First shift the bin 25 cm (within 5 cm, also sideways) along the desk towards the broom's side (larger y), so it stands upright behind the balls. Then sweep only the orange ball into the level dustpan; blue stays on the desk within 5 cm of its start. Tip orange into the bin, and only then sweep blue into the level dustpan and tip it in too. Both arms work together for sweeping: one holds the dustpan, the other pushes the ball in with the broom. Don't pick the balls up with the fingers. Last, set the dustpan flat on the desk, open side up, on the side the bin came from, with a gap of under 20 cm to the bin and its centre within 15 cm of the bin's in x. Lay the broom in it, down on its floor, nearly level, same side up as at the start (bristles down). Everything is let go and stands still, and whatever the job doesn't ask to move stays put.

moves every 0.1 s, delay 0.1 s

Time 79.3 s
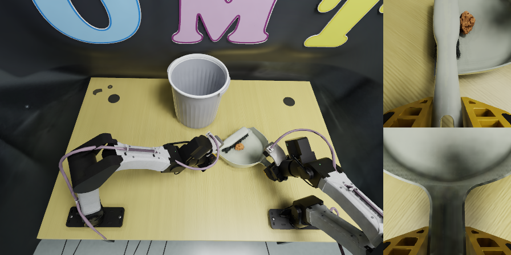C557 R582705336473589537579499562027 L527702349558568546561502421022

L504495500
L502495502
L501495502
L501496502
L500497502
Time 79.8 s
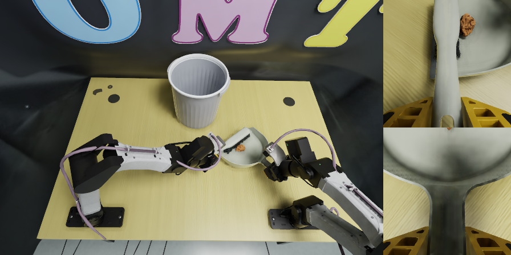C557 R582705336472589536579500562027 L528702348558568546561501421022

L500497501
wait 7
L491487502502495498490
L481475504504490497490
L480473503504490496490
L471474497504489497490
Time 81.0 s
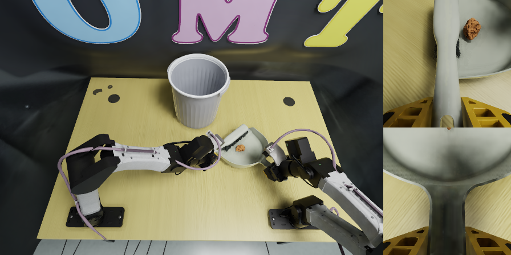C557 R582705336472589536579500562027 L526697349557566550565502424022

L462484490502489500490
L457491485501488501490
L457491484502488500490
L456492482502488500490
L455495482501488501490
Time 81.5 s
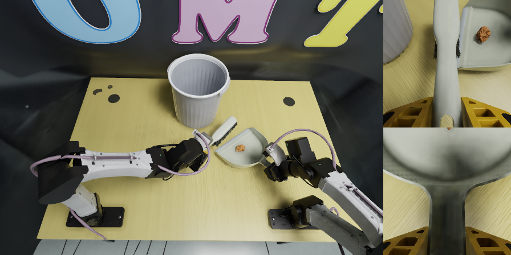C557 R582705336472589536579500562027 L514688345551562559574503433022

R499486505505499499490 L455497482501488501490
R497473509509497499490 L455498482501488500490
R496461515513496499490 L456500482501489500490
R494451521517495499490 L457501483501489500490
R493441527521495499490 L458502484501489500490
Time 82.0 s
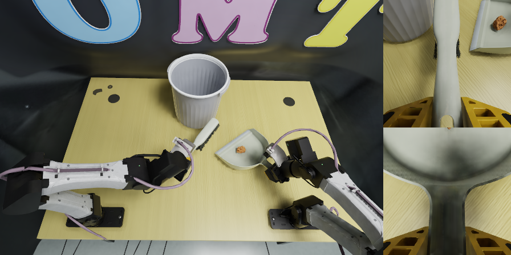C557 R582702334473590535578499563027 L499684336544562565581504441022

R492436528523495499490 L458504485501490500490
R494447524519496499490 L466505490501491500490
R495447522519496498490 L466506490501491500490
R496445521519495497490 L464508488501492501490
R494438524521495497490 L459509485501492501490
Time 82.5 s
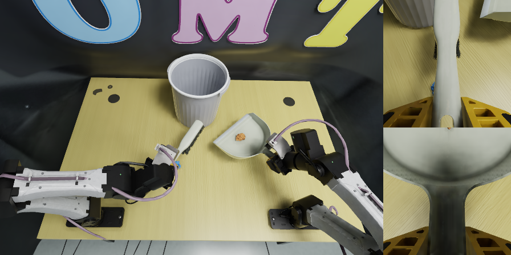C557 R580687340472584547573487567027 L486682329539562568585503448022

R495446521518496498490 L468507490501492500490
R496446520518496497490 L468510491501492499490
R496445520518496496490 L466515490500492500490
R494438523519496496490 L460518487500492501490
R495446520517497497490 L470514491501493499490
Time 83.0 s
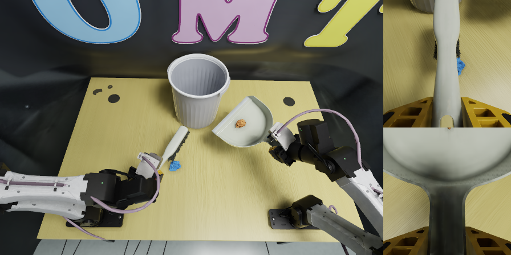C557 R578671345471576558568474568027 L473683322535563569588503452022

R495447520517497496490 L474520492500493499490
R495446520517497495490 L473526491498494500490
R493439523519496495490 L470533488497495502490
R496447520517498497490 L476526491498495501490
R495448521517498496490 L485518497500495500490
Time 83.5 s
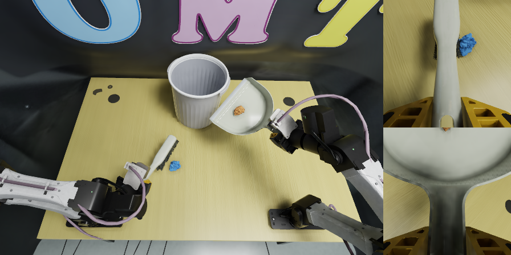C557 R575657351472570565562461568027 L464690316534567567589501454022

R492447524517498494490 L490511503501495500490
R490440527519497494490 L491509505502496501490
R494448522517498496490 L491509505503498503490
R493449524517499495490 L491509505503498504490
R490447527518498493490 L491509505503498504490
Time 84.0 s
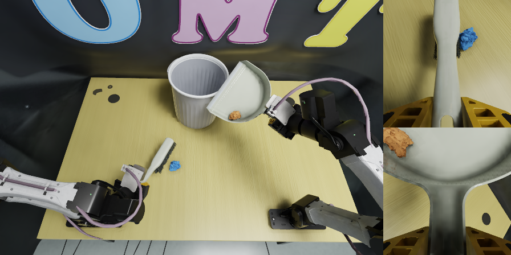C557 R572645358474565571554449567027 L462691315534567566590497457022

R488442531519498492490 L493506504503499503490
R493450525517499494490 L496504503502499502490
R493451527517500492490 L498502502
R491451530518500490490
R488449534519500488490
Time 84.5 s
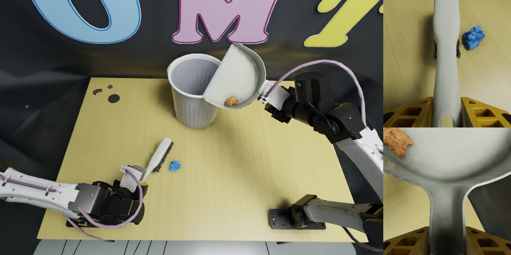C557 R567634368477559577544436562027 L461693316532566568591500458022

R487450535519499485490
R486449535519498483490
R490454528517499486490
R490456526517498484490
R489454527517497482490
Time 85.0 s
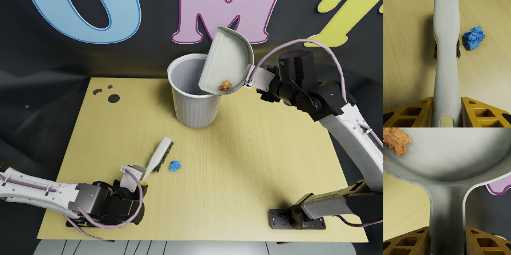C557 R559625381484553583525421556027 L461693316532566568591500458022

R486453528517496479490
R486456526516495477490
R487461521515495476490
R490462518514495477490
R495466512512497483490
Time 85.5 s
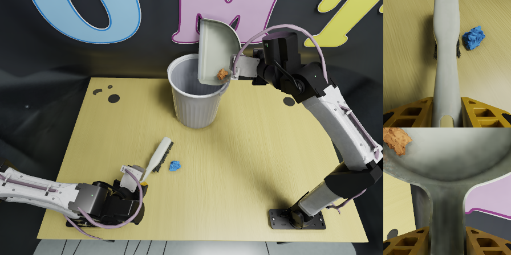C557 R551617391489547588496412547027 L461693316532566568591500458022

R497468510512497485490
R497470508511498486490
R496471507510498487490
R496474506509499489490
R497475506509499490490
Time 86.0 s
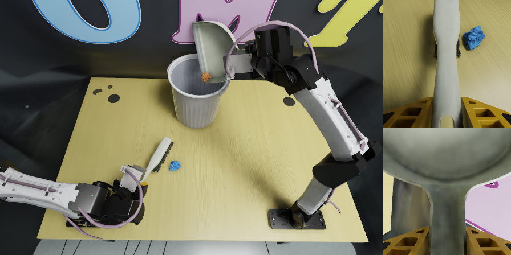C557 R548613395492544589473413541027 L461693316532566568591500458022

R498475506509498490490
R498475506509498489490
R498476505509498489490
R499478503508499493490
R500480501507501496490
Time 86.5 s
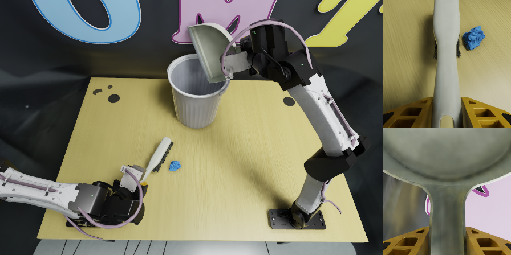C557 R546611398494542590458417536027 L461693316532566568591500458022

R502479500507502500490
R502479500507502501490
R503480499507502502490
R503480500507503503490
R502482499506502503490
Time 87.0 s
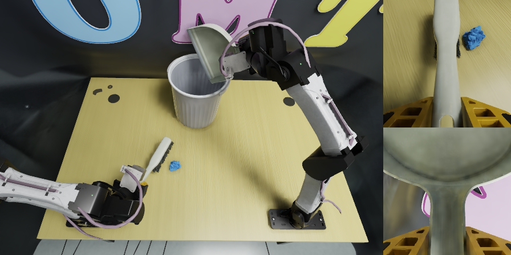C557 R545610398495541591454418534027 L461693316532566568591500458022

R503486498504502502490
R502491499
R501496500
hold
R499503500
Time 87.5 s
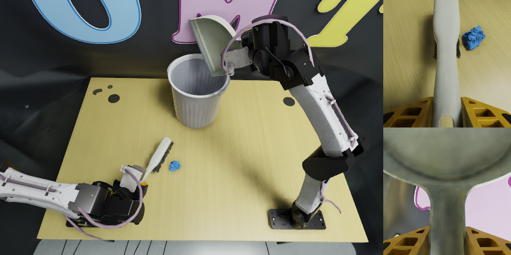C557 R546605398496536593457415531027 L461693316532566568591500458022

R499503501
R498503500
R499503500
R499503500
R499503501
R499503501
R499503501
R499503501
R499503501
R499503501
R499503501
R499503501
R499502501
R499501490498499506490 L500506500
R499499479496499513490 L500513500
R499495465494499520490 L499518500
R502483453495498527490 L499519500
R505476446495499531490 L499520500
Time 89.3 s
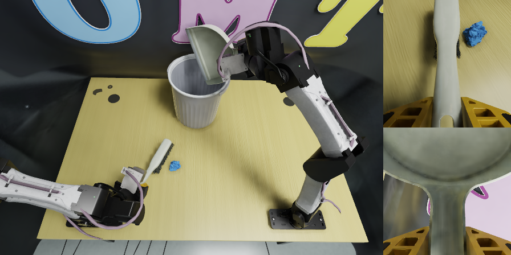C557 R544611394493543590462416538027 L461697316532566568591499458022

R507479444494499532490 L500520500
R505485460495500525490 L499513500
R503498464492500521490 L499506500
R501509463489500519490
R501512462489499517490
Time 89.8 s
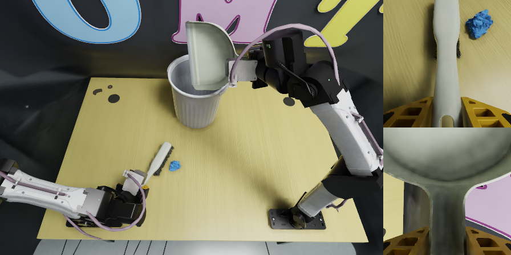C557 R544608378481546587487411544027 L460703316531566568591500458022

R502511461490499517490
R505512460489500516490
R505517459488501516490
R504511469491501513490
R504514471491501512490
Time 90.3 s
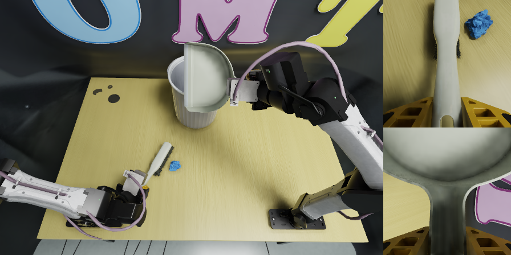C557 R544618365473556578498418558027 L460703316531566568591500458022

R505519470489501511490
R504524465488501511490
R504515472491501510490
R504516472490501510490
R505520472489502510490
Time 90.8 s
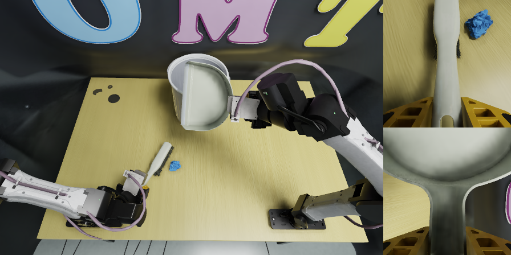C557 R544629355470564571505427568027 L460703316531566568591500458022

R504527467487501510490
R504518474490501509490
R503518475490502509490
R503522474489502509490
R503528470487502509490
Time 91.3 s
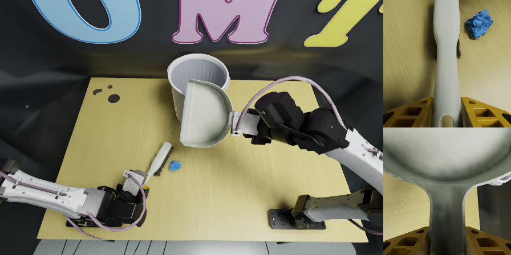C557 R545641346468571562510437577027 L460703316531566568591500458022

R502518476490502508490
R501519477490503508490
R502523476489503509490
R503530473487503508490
R502520478489503507490
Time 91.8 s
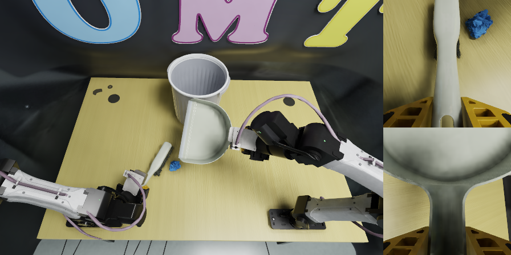C557 R545653337466578553515449585027 L460703316531566568591500458022

R501521479489504508490
R501525479488505508490
R503533475486505507490
R502523480489504507490
R501523481489505507490
